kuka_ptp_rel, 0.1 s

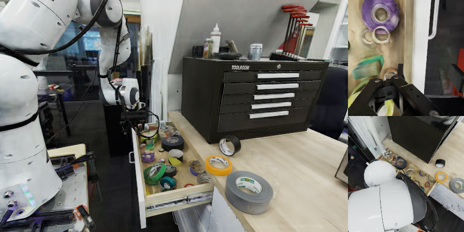R joints 26 39 14 -124 -26 160 -17, 387 366 -33, -2 0 -100, -98 21 2, 62. Camera 177 -537 448, 44 82 -36, 88 -47 2

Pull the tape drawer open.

PTP_REL {A1 0.25, A2 0.61, A3 -0.33, A4 0.26, A5 -0.13, A6 0.40, A7 0.11}
GRIP(62.1)
